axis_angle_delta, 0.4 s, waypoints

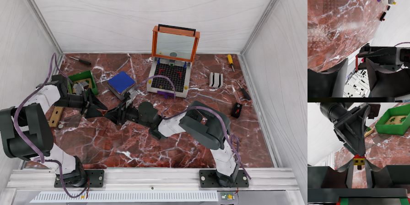R 250 190 139, 37 93 1, 81 -31 -50, 25. L 267 220 133, 20 -79 -57, 31 -50 81, 39. Camera -120 2 857, 51 -1 -86, 0 -100 1

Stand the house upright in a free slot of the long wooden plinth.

right gripper: 0.0
left gripper: 0.0
